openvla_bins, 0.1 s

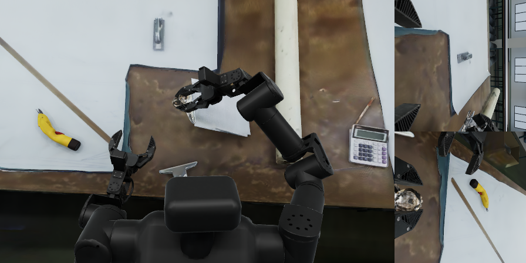R -62 -108 1146, -82 23 53, -7 -95 30, 39. L -211 -3 1175, 19 -81 56, 98 19 -6, 108. Camera 1255, -1 -31 -95

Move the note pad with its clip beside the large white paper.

121 132 141 127 136 125 0 128 128 128 128 128 128 255
